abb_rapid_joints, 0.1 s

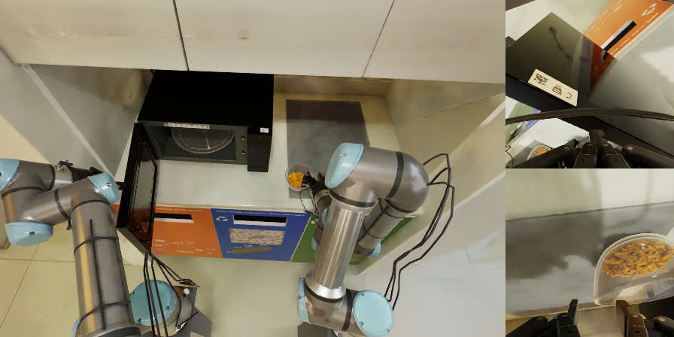R joints 80 -53 147 -243 -77 1, 530 -208 78, 87 7 -50, 0 99 13, 45. L joints 118 -117 123 -106 -124 71, 305 449 319, 40 -43 -81, 72 69 0, 0. Camera -112 35 1095, 54 1 -84, 5 -100 2
T_ROB_R: MoveAbsJ [79.6,-52.7,146.9,-243.5,-77.1,1.1], vmax, fine, tool0;
T_ROB_R: g_MoveTo 45.0;
T_ROB_L: MoveAbsJ [118.0,-116.9,122.6,-106.4,-124.4,71.3], vmax, fine, tool0;
T_ROB_L: g_MoveTo 0.3;

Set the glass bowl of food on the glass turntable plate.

T_ROB_R: MoveAbsJ [80.3,-49.8,145.8,-245.3,-78.1,1.7], vmax, fine, tool0;
T_ROB_R: g_MoveTo 5.2;
T_ROB_L: MoveAbsJ [125.7,-110.2,120.6,-103.8,-125.7,84.1], vmax, fine, tool0;
T_ROB_L: g_MoveTo 0.1;
